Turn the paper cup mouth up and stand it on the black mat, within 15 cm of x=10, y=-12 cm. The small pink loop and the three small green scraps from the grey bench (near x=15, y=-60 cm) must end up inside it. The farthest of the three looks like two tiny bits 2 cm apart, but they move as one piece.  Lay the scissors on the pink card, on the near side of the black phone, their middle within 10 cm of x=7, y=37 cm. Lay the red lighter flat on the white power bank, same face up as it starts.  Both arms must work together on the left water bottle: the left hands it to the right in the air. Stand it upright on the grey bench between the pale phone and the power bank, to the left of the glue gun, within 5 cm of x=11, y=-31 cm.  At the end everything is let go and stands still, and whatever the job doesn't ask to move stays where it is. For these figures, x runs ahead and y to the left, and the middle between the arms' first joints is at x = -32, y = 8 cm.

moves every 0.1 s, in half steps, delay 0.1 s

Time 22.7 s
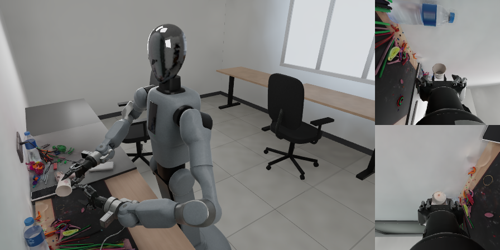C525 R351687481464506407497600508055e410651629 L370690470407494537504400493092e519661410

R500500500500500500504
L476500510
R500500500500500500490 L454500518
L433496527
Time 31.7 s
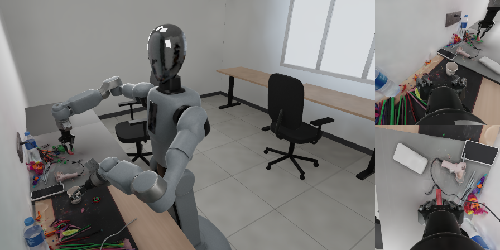C525 R314708585488599510433499426021e389608631 L366701475425563520527502596090e484629397

R619506479499436497490 L552460394505478512500
R618504481501436498490 L550462397503478511500e620500482
R618504481501436498490 L548462401504478514500e619504491
R618504481499438497490 L538472423504482509500
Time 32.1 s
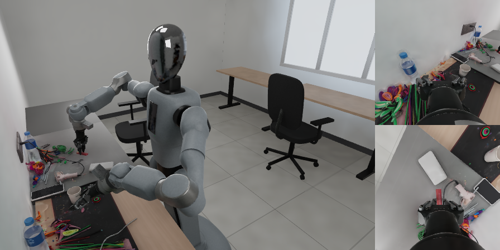C525 R336708582485599504474500403021e402603640 L375692451417555508511501599090e506626392

R620504482499438497490 L527480447503488506500
R613528482499442497490 L513488477503496504500
R605554483499448497490 L506500494
R570576493500472496490e488482493
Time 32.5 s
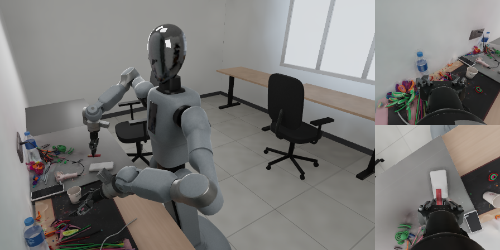C525 R355713578484599497516500401021e410598645 L379690444415553505505500600090e516625391

R535584499500492496490e462498481
R509566500
R508544498
R506524497499500497514
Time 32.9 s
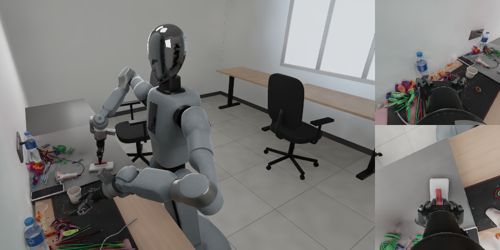C525 R359724579485599497519500402021e407598643 L379690444415553505506500600090e516625391

R505512496499500497514
R503506495500500500512
R506504494
R507504495
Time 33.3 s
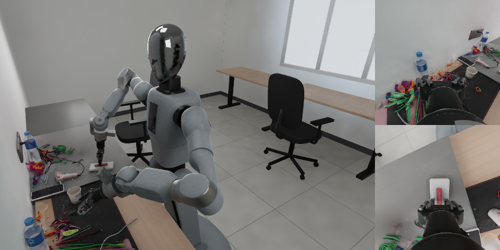C525 R358726579485599497519500402033e406598643 L379690444415553505506500600090e516625391

R507504495
R505502496
R502502497
hold
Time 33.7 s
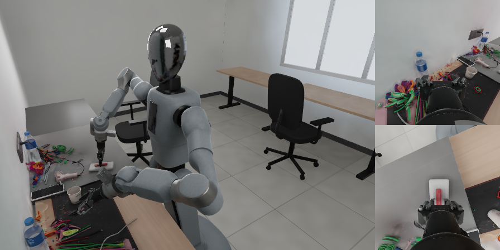C525 R359727578486599497519500402033e406599643 L379690444415553505506500600090e516625391

hold
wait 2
R502468501
R502436501
R459424507497524498494
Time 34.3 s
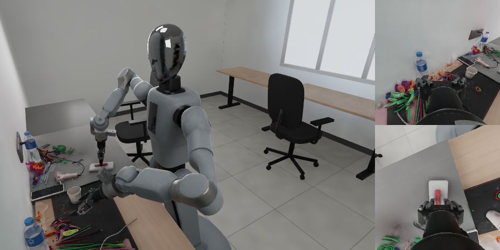C525 R361722578487599497520500402033e406598643 L379690444415553505506500600090e516625391

R426430514494548494494
R393452523494560494500
R387476518494564494500
R387488518494564494500
